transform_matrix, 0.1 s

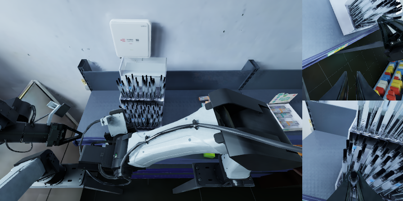R 164 64 136, 93 12 -35, 18 -97 16, 9. L 109 218 136, 22 -73 -65, -39 -67 63, 15. Camera -78 -39 576, 61 0 -79, -1 -100 0
right matrix: 0.326 0.184 0.927 0.164 0.209 -0.971 0.119 0.064 0.922 0.155 -0.355 0.136; gripper: 0.009
left matrix: 0.896 -0.386 0.218 0.109 -0.112 -0.673 -0.731 0.218 0.429 0.631 -0.647 0.136; gripper: 0.015

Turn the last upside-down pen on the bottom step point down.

right matrix: 0.484 0.115 0.867 0.181 0.026 -0.993 0.117 0.069 0.875 -0.034 -0.484 0.151; gripper: 0.000
left matrix: 0.896 -0.387 0.218 0.109 -0.113 -0.673 -0.731 0.218 0.430 0.630 -0.647 0.136
